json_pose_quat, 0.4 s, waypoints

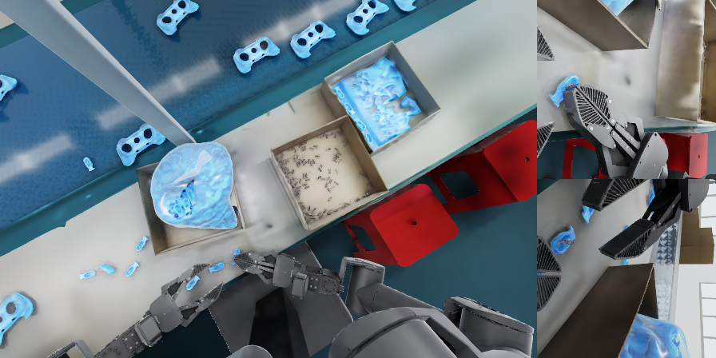R 136 -64 21, 63 76 -18, 77 -64 1, 3. L 129 9 55, 9 -84 -53, -99 -11 0, 54. Camera 188 -196 701, 15 -7 -99, -49 -87 -1
{"right": {"position": [0.136, -0.064, 0.021], "rotation": [0.270, -0.693, -0.327, -0.583], "gripper": 0.003}, "left": {"position": [0.129, 0.009, 0.055], "rotation": [0.324, 0.650, -0.585, 0.361], "gripper": 0.054}}

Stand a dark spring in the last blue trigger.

{"right": {"position": [0.136, -0.064, 0.020], "rotation": [0.270, -0.695, -0.325, -0.582], "gripper": 0.000}, "left": {"position": [0.128, 0.009, 0.055], "rotation": [0.325, 0.650, -0.584, 0.362]}}
